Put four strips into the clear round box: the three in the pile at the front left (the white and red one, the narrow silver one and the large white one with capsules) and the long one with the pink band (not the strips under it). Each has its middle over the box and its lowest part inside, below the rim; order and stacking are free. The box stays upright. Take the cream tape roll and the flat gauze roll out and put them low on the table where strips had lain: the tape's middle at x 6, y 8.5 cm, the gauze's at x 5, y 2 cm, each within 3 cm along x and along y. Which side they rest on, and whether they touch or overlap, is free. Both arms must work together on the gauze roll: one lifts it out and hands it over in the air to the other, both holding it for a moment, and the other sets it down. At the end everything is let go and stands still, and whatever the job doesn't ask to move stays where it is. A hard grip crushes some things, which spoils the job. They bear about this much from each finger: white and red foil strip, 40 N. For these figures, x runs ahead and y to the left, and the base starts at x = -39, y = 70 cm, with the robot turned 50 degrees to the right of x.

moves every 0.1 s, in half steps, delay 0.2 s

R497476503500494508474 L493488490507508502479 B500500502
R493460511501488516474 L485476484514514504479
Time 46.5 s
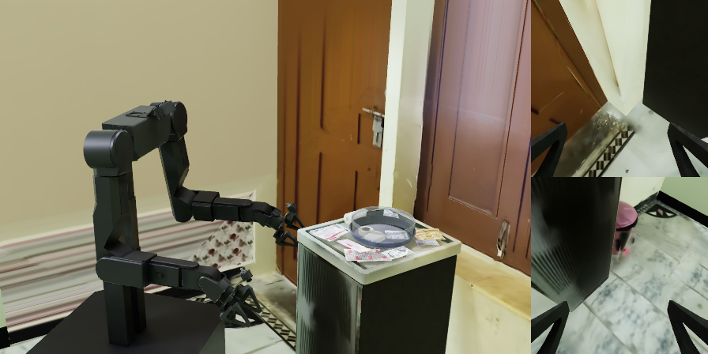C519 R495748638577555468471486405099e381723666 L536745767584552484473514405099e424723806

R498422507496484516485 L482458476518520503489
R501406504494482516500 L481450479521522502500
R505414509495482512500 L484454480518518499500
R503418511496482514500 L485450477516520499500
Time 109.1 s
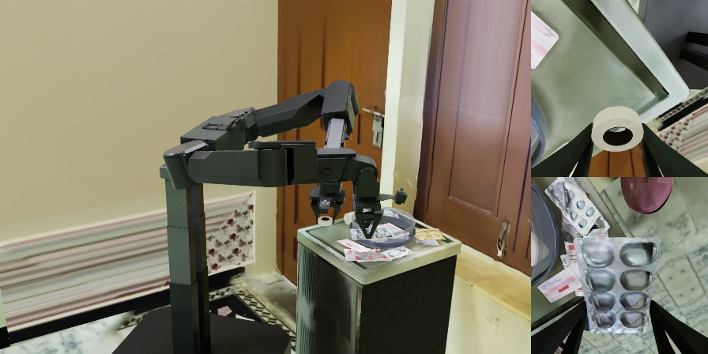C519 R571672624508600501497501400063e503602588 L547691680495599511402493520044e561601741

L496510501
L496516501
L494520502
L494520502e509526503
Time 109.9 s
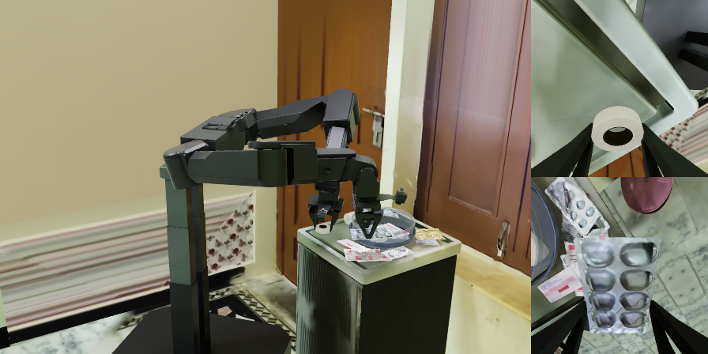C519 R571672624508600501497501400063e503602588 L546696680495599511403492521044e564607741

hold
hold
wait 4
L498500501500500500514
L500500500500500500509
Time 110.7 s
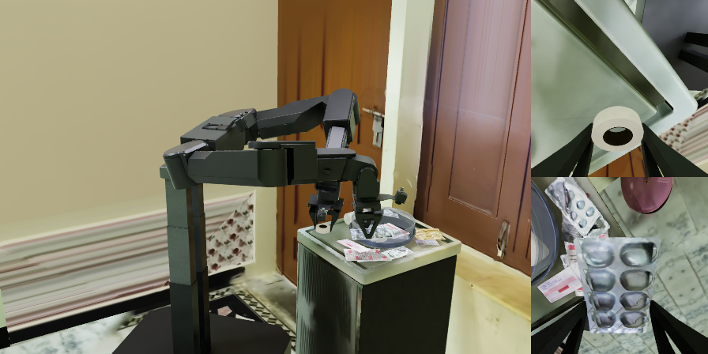C519 R571672624508600501497501400063e503602588 L546695680495599511402492521044e564607741

L498500501500500500506
hold
hold
hold
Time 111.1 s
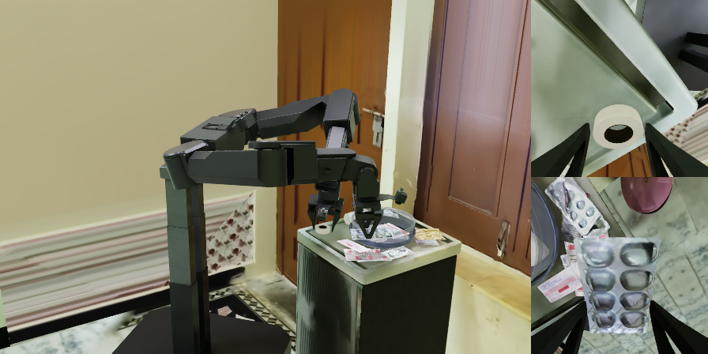C519 R571672624508600501497501400063e503602588 L546695680495599511402493521054e564606741

L498472501
L498444501
L506420498491498498500
L510412497482494495500
L507428502484492496500
R510502526498508501500 L503436516478490496500
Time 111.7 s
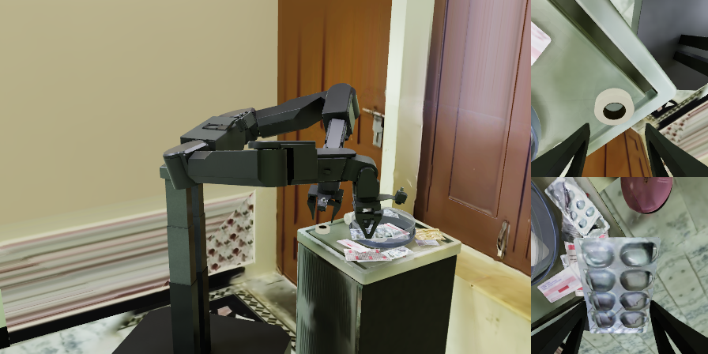C519 R571672624508600501497501400063e503602588 L546686680493599508402492519054e562602745

R520504554499516502500 L504436526470486496500e477466592
R527508584499516504500 L507448546472486496500e476478609
R532508586499516502500 L509466550478490496500
R531512581501518504500 L502482548479492498500
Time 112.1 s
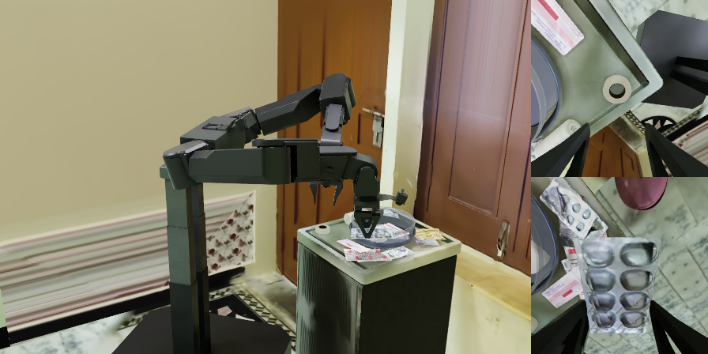C519 R572672627507600498487499401063e506601592 L548674683494599490401496511054e560597760

R523510556501512504500 L502486535485494498500
R525508555501512502500e543530539 L503484539487494498500
R527508563501520502500e548534548 L508482539482494495500
R531514585506520505500 L510480555478490496500
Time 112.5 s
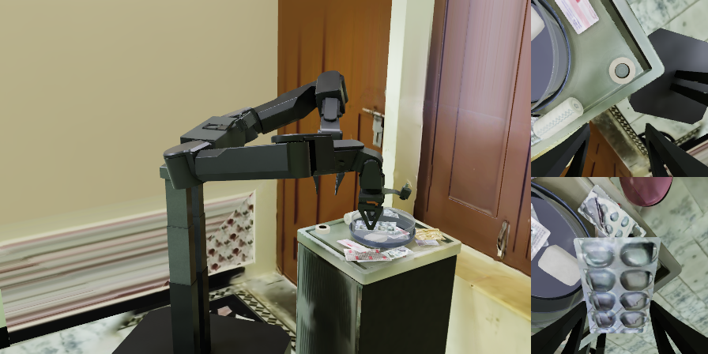C519 R577673641505600496477497403063e517602603 L549670692496597477400497504054e556598778

R522510567503512503500 L506486542484492496500
R524506558501514502500 L505486538484494496500
R525508562501520504500 L506484540482494497500
R530514575501520504500 L511482553480488497500
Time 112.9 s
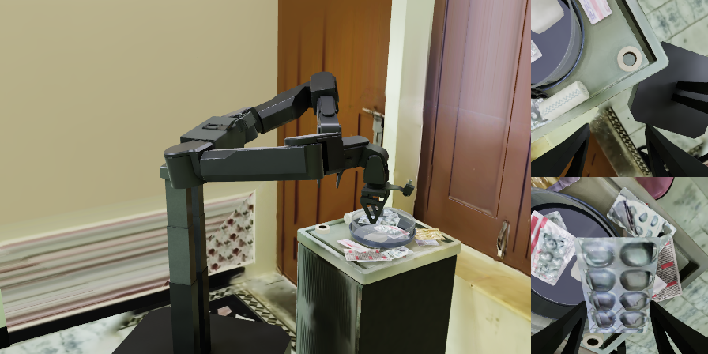C519 R582674653503600495464496407063e526607615 L551668701499593463400499498054e549602795

R523512564503512503500 L509486539484490496500
R519508551503512503500 L505488530486494496500e465526552
R516506541503514503500 L504488526489496497500
R518508539503514503500 L503492526487494500500
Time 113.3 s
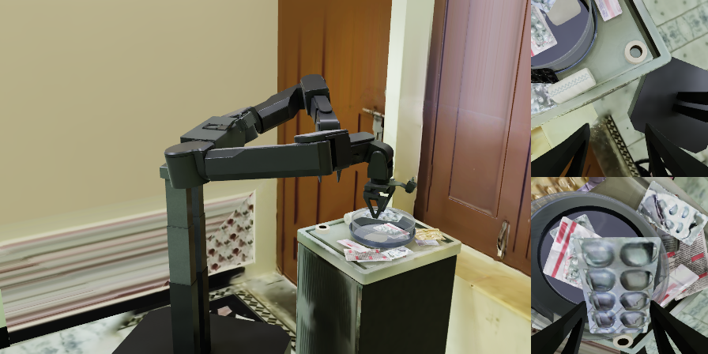C519 R586675664501600494456495411063e531608625 L553666709503589454400499491054e542606807

R512510540503510503500 L502500520492496500500
R510508533501508502500 L499500517494498500500
R505506526501506502500 L500500513
R505506524503506503500 L500502513496498501500
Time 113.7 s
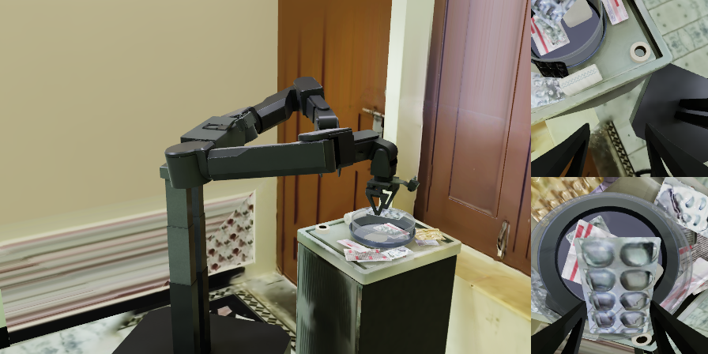C519 R589676670499600494449495414063e534609633 L554664714506585447401500488054e536609814

R504508522503506503500 L501502510
R506510519501506504500 L501502512496498501500
R504510522 L503502510496498499500
R503508518 L502502508
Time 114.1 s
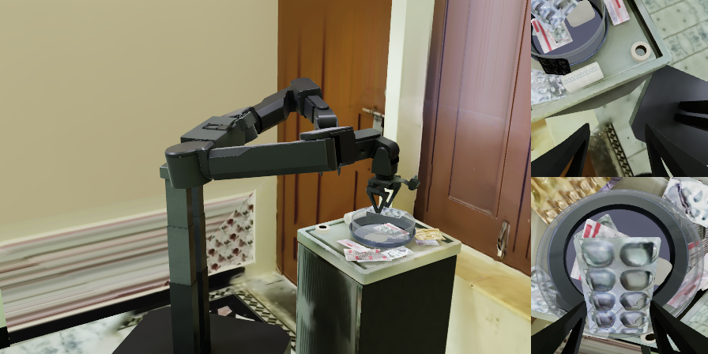C519 R590675673499600495445495416063e535610637 L554663716507583445401499487054e533611818

R500508513 L499504504
R500508506
R500508506
R498508507
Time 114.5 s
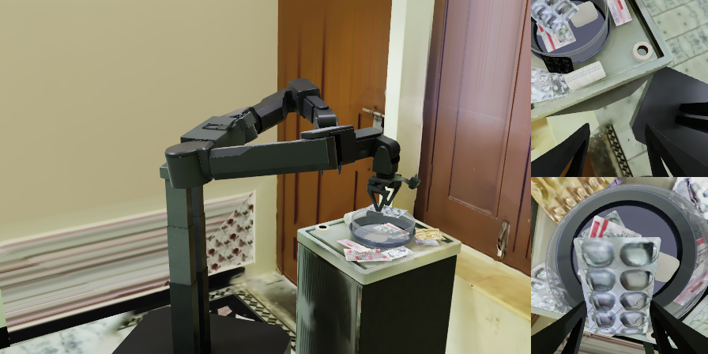C519 R591675675498600495445495417063e536610639 L555663717508582444401500486054e532612819

R498508507
R498508507
R499504502
hold
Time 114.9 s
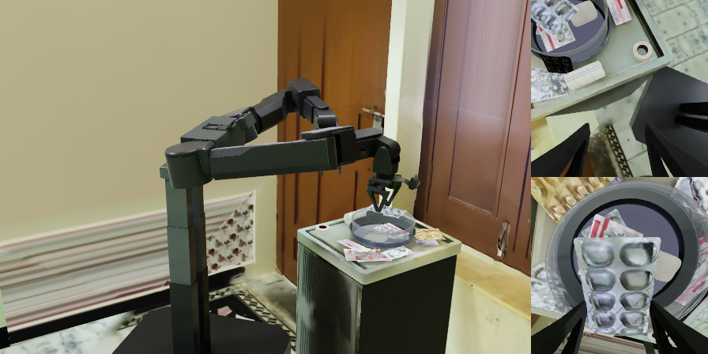C519 R591676676498600495445495417063e536610640 L554663717507582444401499486054e532612819

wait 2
R502522499
R502542499
R501550502
R501530504
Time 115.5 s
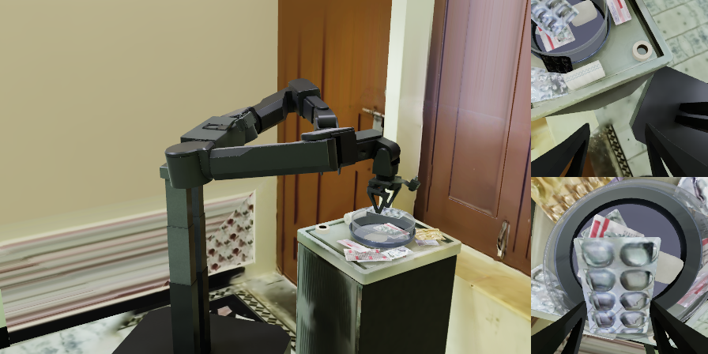C519 R591679676497600495445494417063e536612640 L554664717507582444401499486054e532612819

R508514506
R509512508
R507514508
R504516505
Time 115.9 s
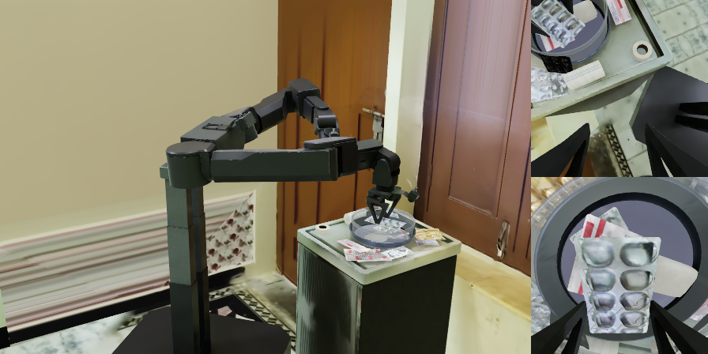C519 R591686676496600495444493417063e538617640 L554664717507582444401499486054e532612819

R505512503
R503508503
R503510503
R503510503
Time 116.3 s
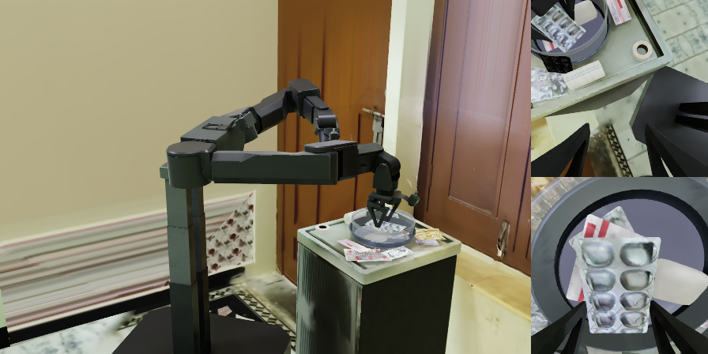C519 R591689676496600495444493417063e538620641 L554664717507582444401499486054e532612819

R503508503
R501504504
R501504502e501514496
R501504502e501512496
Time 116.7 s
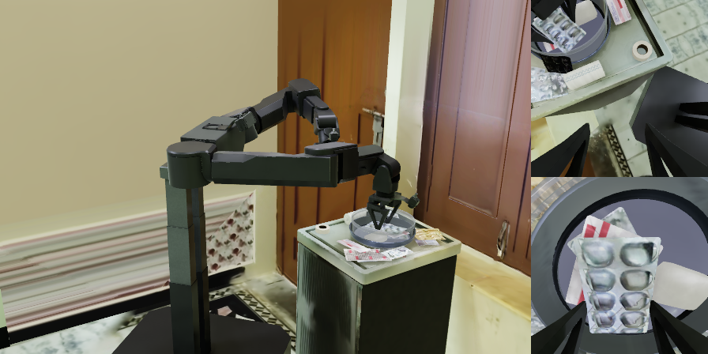C519 R591690676497600495444494417063e538621641 L554664717507582444401499486054e532612819

R496504507
R497502503
hold
hold
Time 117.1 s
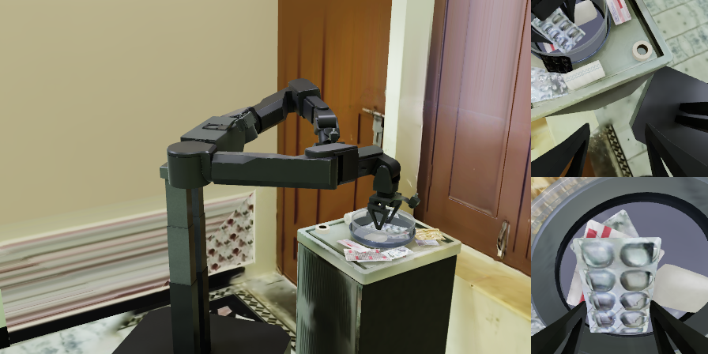C519 R592691676498600495444494417063e538623640 L554664717507582444401499486054e532612819

hold
hold
R500502500500502500514
R500502500500502500507
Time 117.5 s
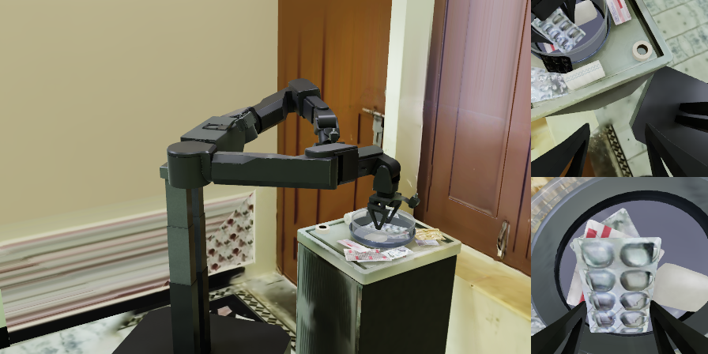C519 R592691676497600495444494417063e538623640 L554664717507582444401499486054e532612819

hold
R502492501
R504492501
R502494499
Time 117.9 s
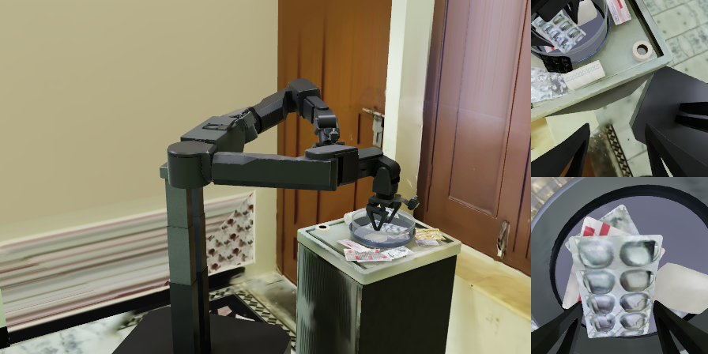C519 R591692677496600495444494417070e539623640 L554664717507582444401499486054e532612819

hold
R500470500
R502444499
R505436496498484499500
R503450495498470501500
R493472492495464506500
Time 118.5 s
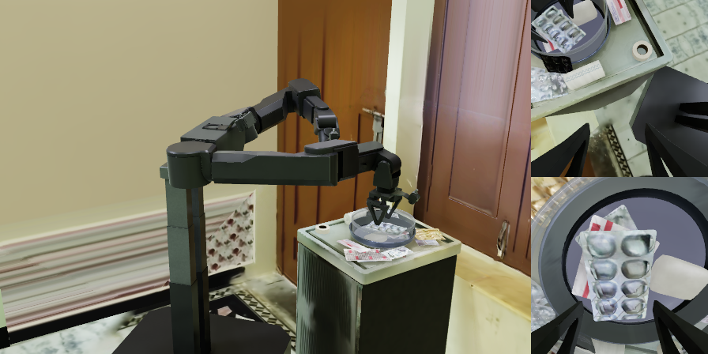C519 R592685677497600497445496417070e538619640 L554664717507582444401499486054e532612819

R492476486496464507500
R496476478495464506500
R496478478497464505500
R491486476495464506500
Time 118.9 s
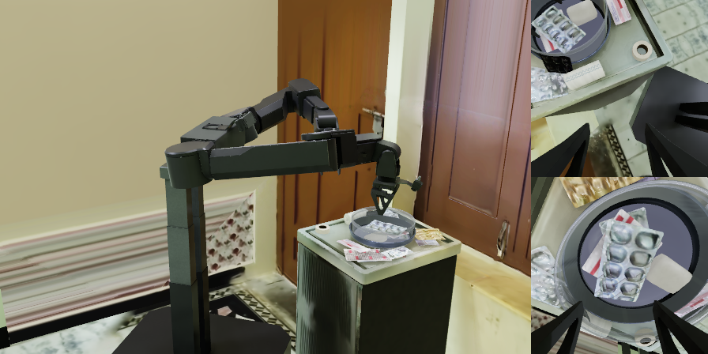C519 R591678678494600496469494405070e536611640 L554664717507582444401499486054e532612819

R489488476495466506500e487468485
R488492472495466506500e485468486
R489492470495464506500
R487498464495464506500
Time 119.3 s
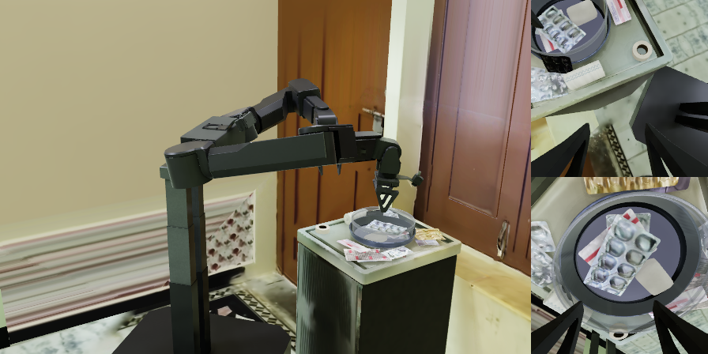C519 R590675676492599494495493400070e534606637 L554664717507582444401499486054e532612819

R485504463498466507500
R483508463498466507500
R482510461495464506500e487482477
R481512464496468507500e487480483
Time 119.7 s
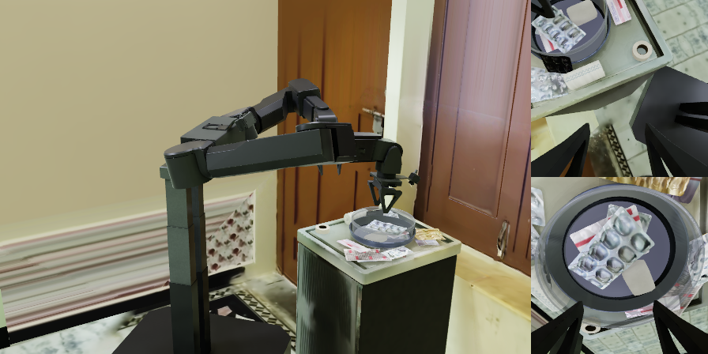C519 R589674671491599491522493403070e532603633 L554664717507582444401499486054e532612819

R484506465495474506500
R488508472497480505500
R491508478497488503500
R491506482499490502500
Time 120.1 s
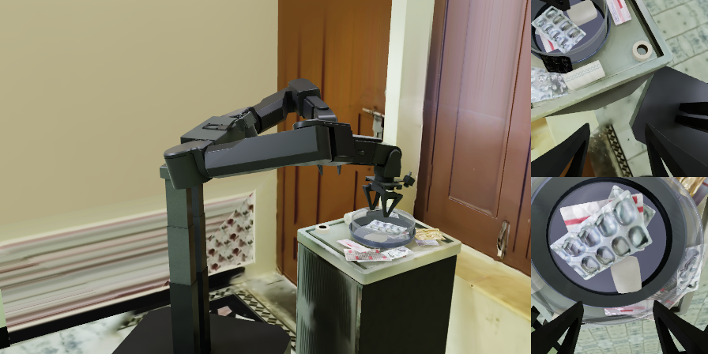C519 R586676666490599488543493410070e530601629 L554664717507582444401499486054e532612819

R489508482499486502500
R489508476497484505500e494490493
R489510478497484505500e494490495
R492506479497490503500
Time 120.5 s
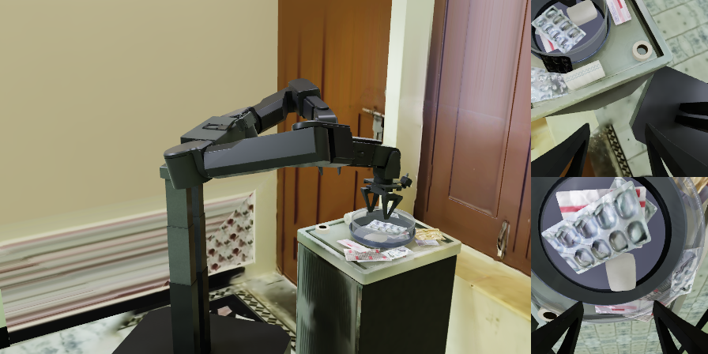C519 R585677664491599487552494415070e530601627 L554664717507582444401499486054e532612819

R496502487
R494502487
R495502491
R495502491
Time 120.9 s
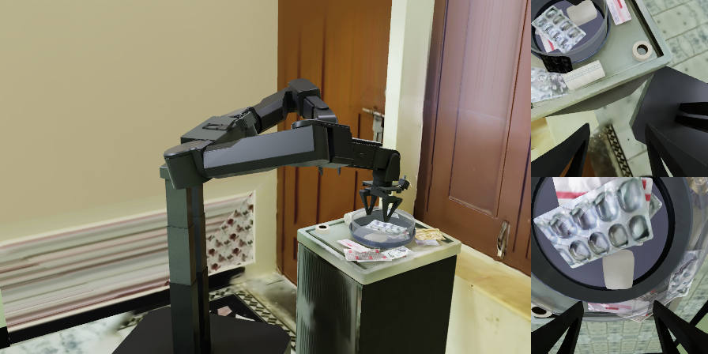C519 R584677662490598486557494418070e529601626 L554664717507582444401499486054e532612819

R497500490
R497500490
R498500494
hold
hold
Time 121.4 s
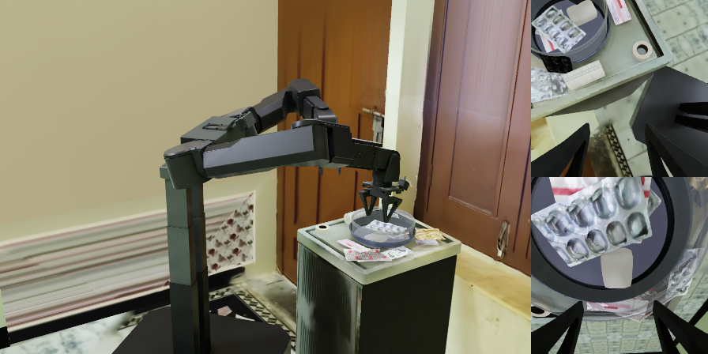C519 R584678661490598485557494418070e529601626 L554664717507582444401499486054e532612819

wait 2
R499522498500498500495
R498542494500496500495
R494554495501498502492
R491558496501500504492
R493542498499500504494
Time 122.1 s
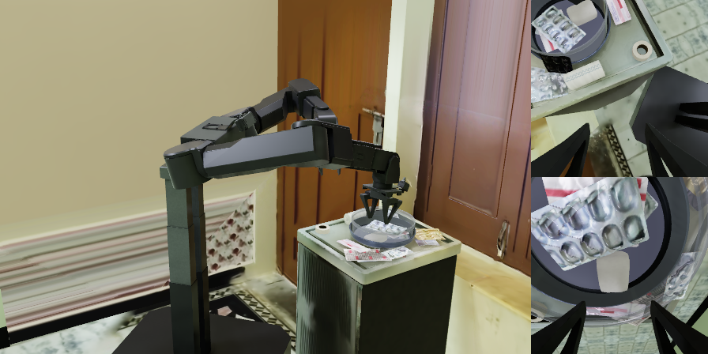C519 R585680661492598485559492419063e529601626 L554664717507582444401499486054e532612819

R496532499
R501528502
R499528502
R500526500
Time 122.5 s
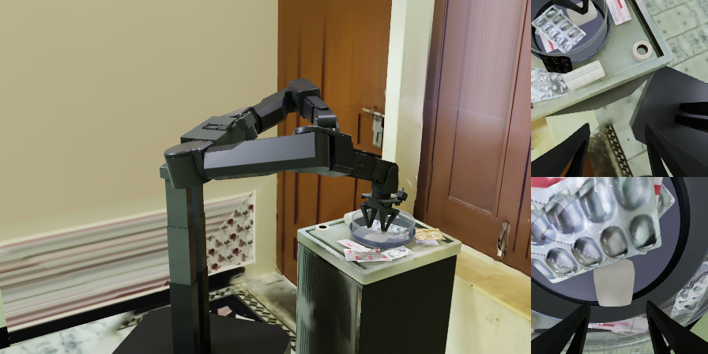C519 R584687660491598484559493420056e531605626 L554664717507582444401499486054e532612819

R502524499
R501522502
R501524502
R501524504
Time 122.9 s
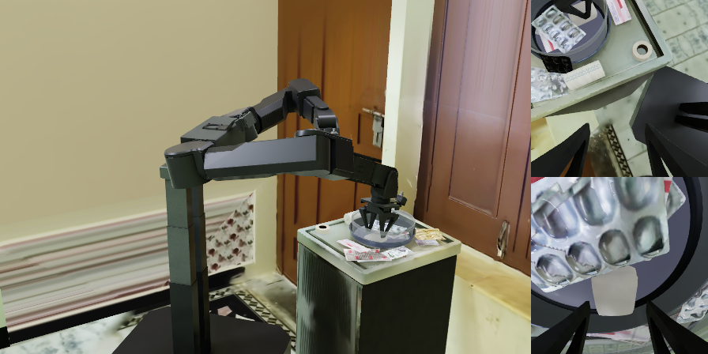C519 R584690660490598485559493420056e531607626 L554664717507582444401499486054e532612819

R501522504
R501516504e505518496
R501508504e503514497
R500508508
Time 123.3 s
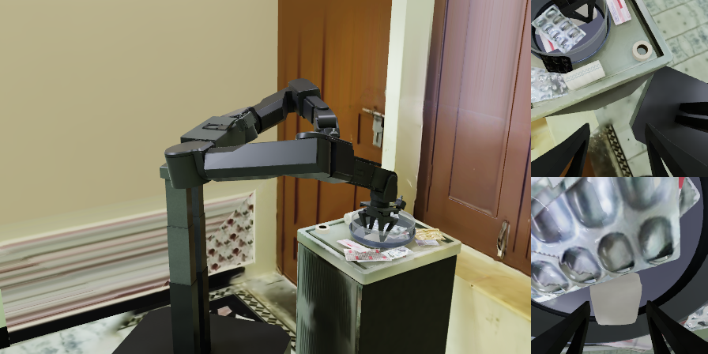C519 R583693659490598484560493420056e532609625 L554664717507582444401499486054e532612819

R503502510
R502502508
R503502503
hold
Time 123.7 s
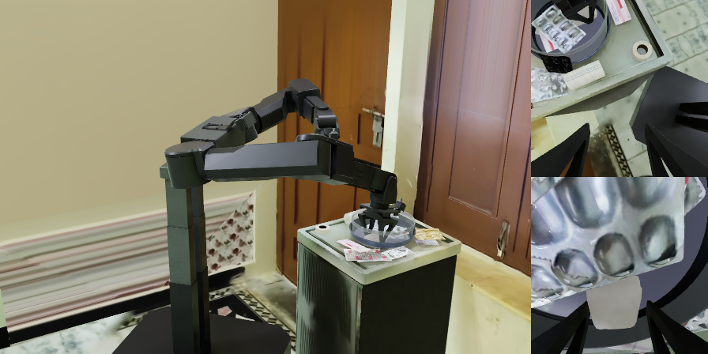C519 R583694659490598483560492420056e532610625 L554664717507582444401499486054e532612819

hold
hold
hold
hold
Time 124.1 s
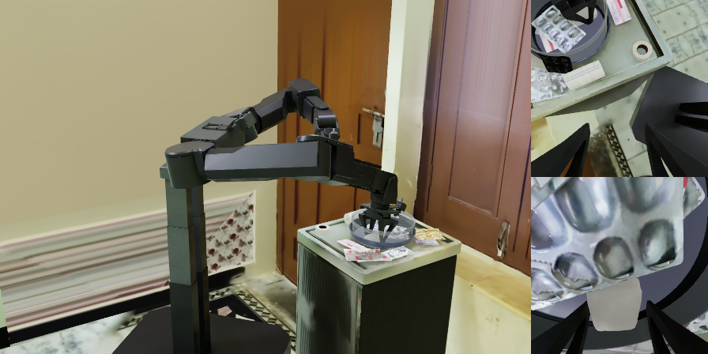C519 R583694659490598484559493420056e532610625 L554664717507582444401499486054e532612819

R500500500500500500495
R501500502500500500495
R500500500500500500492
R501500502500500500492
R499500502500500500492
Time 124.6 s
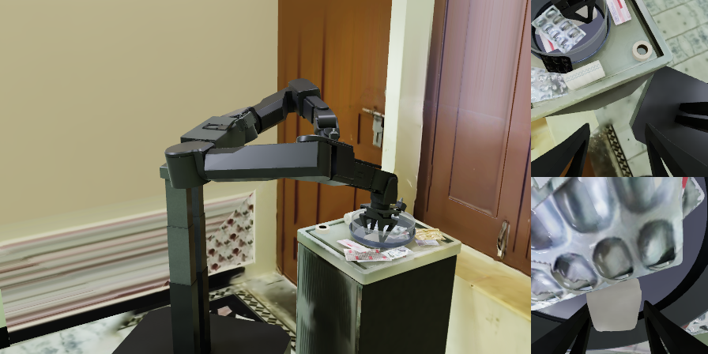C519 R583694659489598484559493420050e532610625 L554664717507582444401499486054e532612819

R501500502500500500492
R498500501500500500492
R500500500500500500492
R500500500500500500492
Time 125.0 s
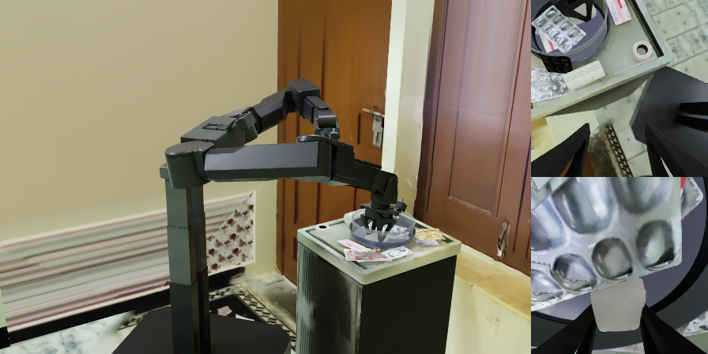C519 R584694659490598484559493419040e532610625 L554664717507582444401499486054e532612819

R498500501500500500495
R498500501500500500495
R500500500500500500506
hold
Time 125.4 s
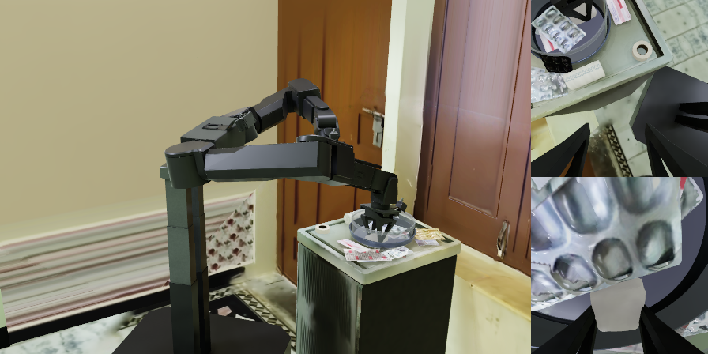C519 R584694659490598484559493419039e532610625 L554664717507582444401499486054e532612819

hold
hold
R498472501 L500500500498500501537
R498444501 L500500500498500501537
R504430499505492488500 L500500500500498500524
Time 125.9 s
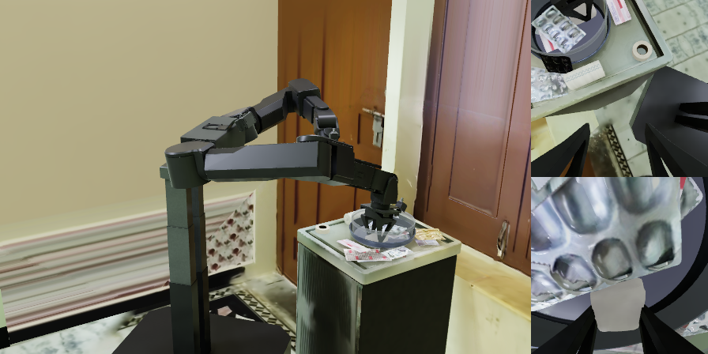C519 R583694659489598484559493419039e532610625 L554664717507582443401499486060e532612819

R508426500508484479500 L500500500500498500505
R498450494510478476500
R496466495511478474500
R489472499512476476500
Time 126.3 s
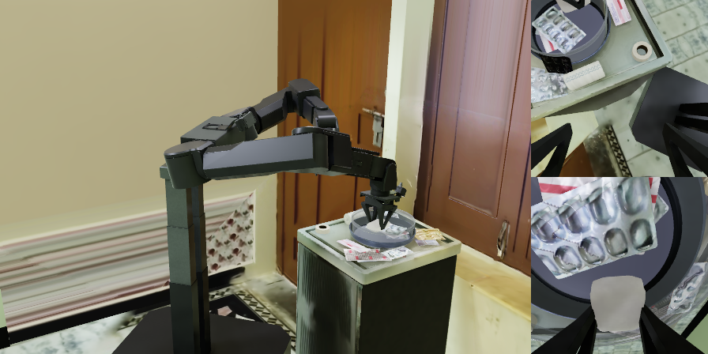C519 R585683660499599487563491423039e529604622 L554664717507582443401499486089e532612819

R489470499511474474500
R491468498513474473500
R491470498513474473500e463504438
R491470498513476473500e466508439 L505498488493502506500
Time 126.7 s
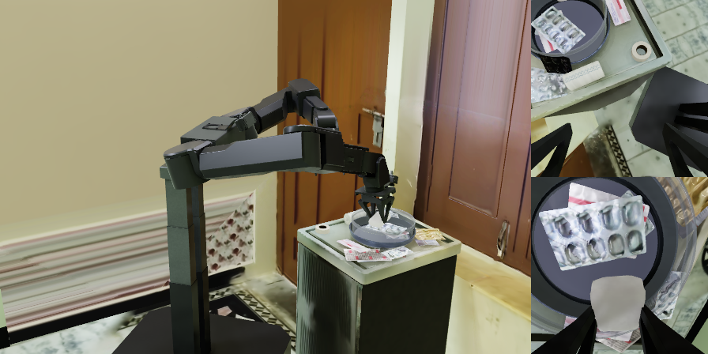C519 R586679660519598498573484433039e523601613 L554664717507582443401499486089e532612819

R487474506515476475500 L510496478484504511500
R482486501512474476500 L525496465476502517500
R480484504512474476500 L535494456472500519500
R482484501514476475500 L538496453472502519500
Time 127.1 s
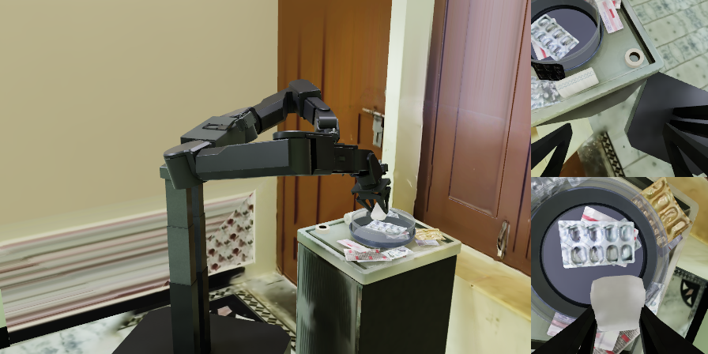C519 R586672661541590513580472446039e516601602 L553663713499575434401490490089e533613818

R480484504514476475500 L537496454471502521500
R478488504512476476500 L541496455471500521500
R478488504512474476500 L539496455471500521500
R476488505514474475500e468534453 L538496453471502521500
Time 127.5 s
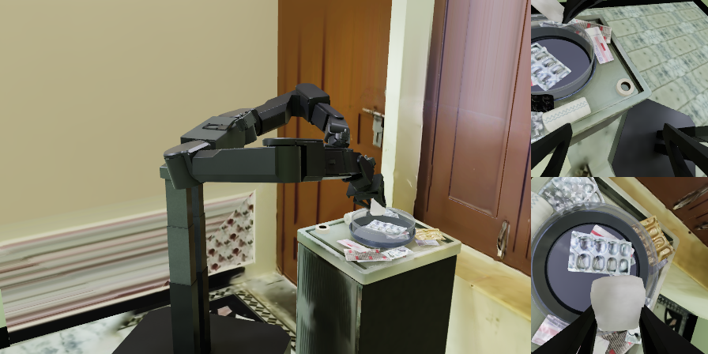C519 R585668662553580527581462456039e510603594 L557662705488561421403476496089e539616814

R476488503514478475500e466538454 L538496453470502519500
R474490503514478477500 L539498455474500518500e539542463
R473490508512474476500 L536498460476500517500e535544465
R473488508514476475500 L532496461473502516500
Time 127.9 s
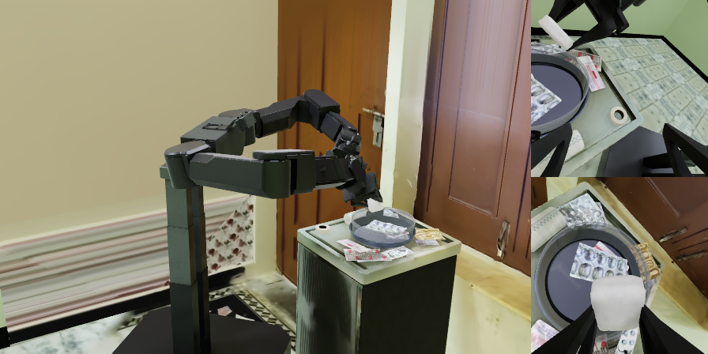C519 R582665663561566544579449466039e505608587 L561661697478540411408462506089e546621808

R472492504514478475500 L532498461477500515500
R470494505514476475500 L531498464479500514500
R471494507514476475500 L528498467479502514500
R472492504514478475500 L528498467481500514500
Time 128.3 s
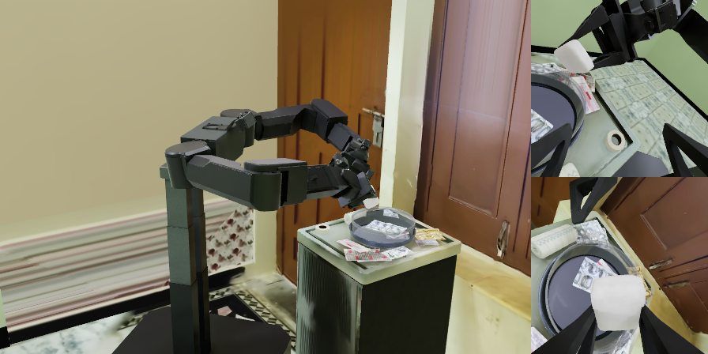C519 R578663665563549560573437475039e500613581 L564660690472521406413454516089e552629802

R472494504512478478500 L528500469482500511500
R480496502507488488500 L521498479490500507500
R484496501507490488500e486526487 L522500481492498507500
R481490506508484483500e488530487 L518496482490498507500
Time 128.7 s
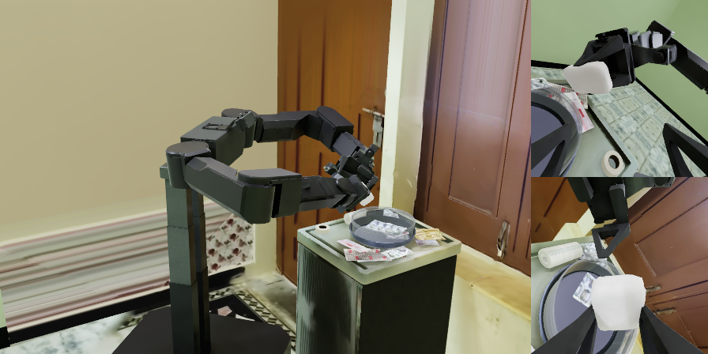C519 R574661666559533574565427480039e496618578 L567659685468506405418449525089e556634796

R482496501510486485500 L517500478490500507500
R491498497505494490500 L512502484493500504500
R491496497505494490500 L516498485493498504500
R487492500506488486500 L516496485491500505500
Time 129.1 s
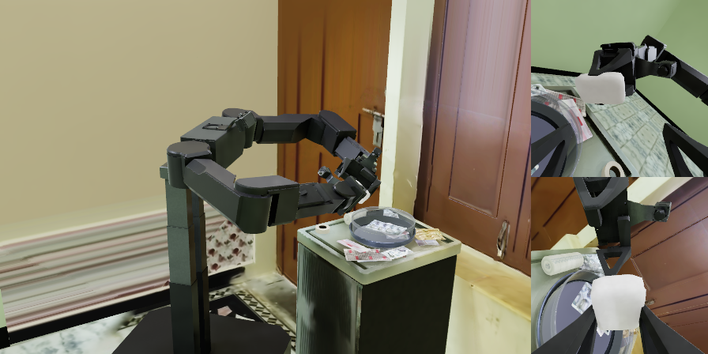C519 R572660667555522581559421482039e495623576 L568659682467498405421446529089e558637792

R485496498506488486500 L517498480490500507500
R493498496505494490500 L515500481493498506500
R498500492 L512500490
R500500494 L511496495
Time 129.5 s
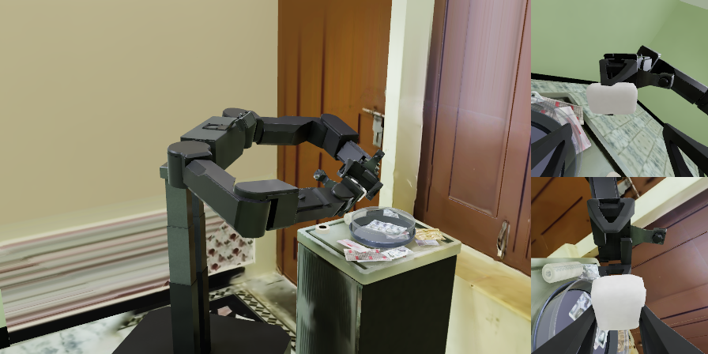C519 R569659669549514586553417483039e494625575 L569659680467492406423445532089e559639790

R500498494 L509496495
R500498494 L509496495
R500500494 L509496495
R500500494 L507498496
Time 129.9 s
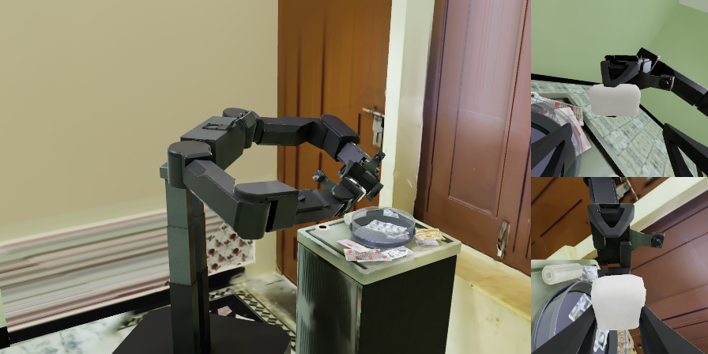C519 R569659669549513586553417483039e494626575 L570659679467491406423445532089e559640789

L503498497
hold
hold
hold
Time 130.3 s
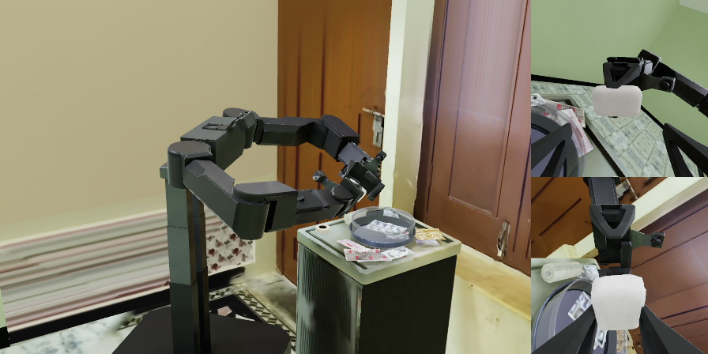C519 R569658668549513586552416483039e494626575 L571658679468491406423445532089e560640788

L493500477
L488500460
L480500460
L480500468
L485500477
L481498477
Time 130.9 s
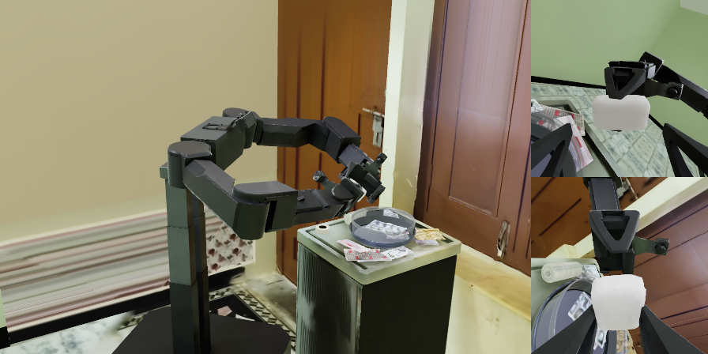C519 R569658668549513586552416483039e494626575 L570658673469491405423445531089e561641784

L480496483
L481496487
L483496486
L483496484
